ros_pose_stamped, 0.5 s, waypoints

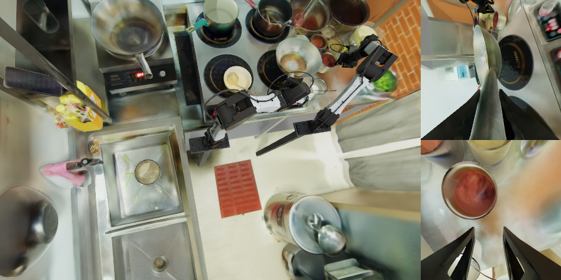R 381 -627 325, 23 -7 -97, -39 -92 -2, 47. L 200 -118 539, 73 -54 -42, -38 20 -90, 31. Camera -212 437 1382, 21 -14 -97, -18 -98 10
right_pose: {position: {x: 0.3811, y: -0.6275, z: 0.3248}, orientation: {x: 0.972, y: -0.201, z: 0.122, w: 0.012}}
right_gripper: {position: 0.0473}
left_pose: {position: {x: 0.1998, y: -0.1184, z: 0.5389}, orientation: {x: -0.402, y: 0.741, z: -0.489, w: 0.224}}
left_gripper: {position: 0.0311}

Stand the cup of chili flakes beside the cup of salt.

right_pose: {position: {x: 0.3992, y: -0.6423, z: 0.3297}, orientation: {x: 0.954, y: -0.275, z: 0.117, w: 0.027}}
right_gripper: {position: 0.0481}
left_pose: {position: {x: 0.2050, y: -0.1108, z: 0.5052}, orientation: {x: -0.420, y: 0.729, z: -0.469, w: 0.268}}
left_gripper: {position: 0.0000}
